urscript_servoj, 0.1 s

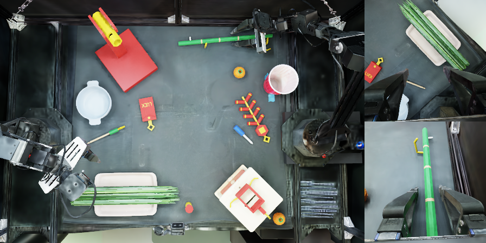R joints -80 36 20 77 64 -142, 367 -210 14, -9 88 -47, 100 10 0, 36. L joints -15 -42 42 -12 61 27, -94 247 227, -31 -38 -87, -77 64 -1, 62. Camera -6 4 1005, 6 -2 -100, 0 -100 2
servoj([-1.4016, 0.6246, 0.3476, 1.3497, 1.1215, -2.4753]) # right
rq_move(109) # right
servoj([-0.2688, -0.7382, 0.7397, -0.2179, 1.0667, 0.4784]) # left
rq_move(0) # left

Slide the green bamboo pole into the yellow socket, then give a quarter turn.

servoj([-1.3938, 0.6319, 0.3465, 1.3576, 1.1085, -2.4861]) # right
rq_move(255) # right
